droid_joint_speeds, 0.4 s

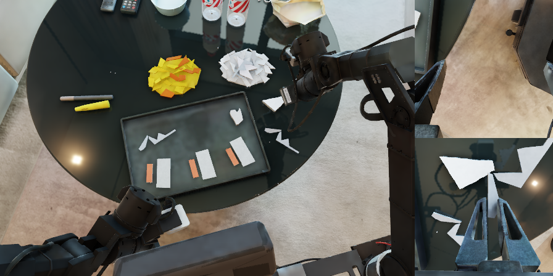R joints 3 126 -75 12 -2 -1, 426 -311 70, 27 1 -96, 6 -100 1, 11. L joints -49 102 -29 -8 -2 29, 174 91 102, 7 -34 -94, -98 -20 0, 99. Camera 103 6 819, 34 -9 -94, -25 -97 0

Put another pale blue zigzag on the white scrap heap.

[0.10, 0.29, -0.71, 0.33, 0.06, -0.30, 1.00, 0.00, 0.00, 0.00, 0.00, 0.00, 0.00, 0.00]
